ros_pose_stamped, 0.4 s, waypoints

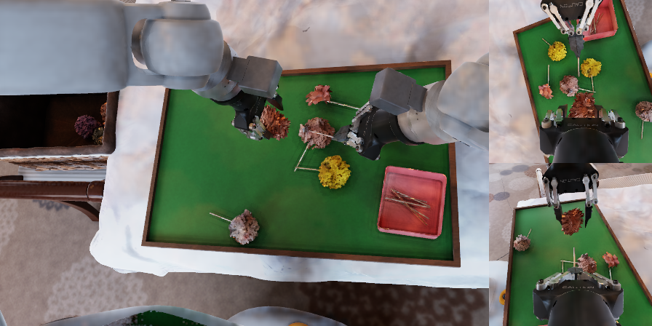R 426 -74 202, 5 64 -77, 100 -8 0, 1. L 436 32 219, 9 -14 -99, -99 11 -10, 51. Camera 177 -186 914, 23 34 -91, 23 -93 -28
right_pose: {position: {x: 0.4262, y: -0.0738, z: 0.2016}, orientation: {x: -0.693, y: -0.636, z: -0.249, w: 0.231}}
right_gripper: {position: 0.0010}
left_pose: {position: {x: 0.4356, y: 0.0319, z: 0.2191}, orientation: {x: 0.663, y: -0.744, z: 0.080, w: 0.014}}
left_gripper: {position: 0.0514}

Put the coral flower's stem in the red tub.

right_pose: {position: {x: 0.4267, y: -0.0761, z: 0.2026}, orientation: {x: -0.692, y: -0.637, z: -0.250, w: 0.230}}
right_gripper: {position: 0.0000}
left_pose: {position: {x: 0.5077, y: 0.1470, z: 0.1791}, orientation: {x: 0.751, y: -0.655, z: 0.082, w: 0.001}}
left_gripper: {position: 0.0102}
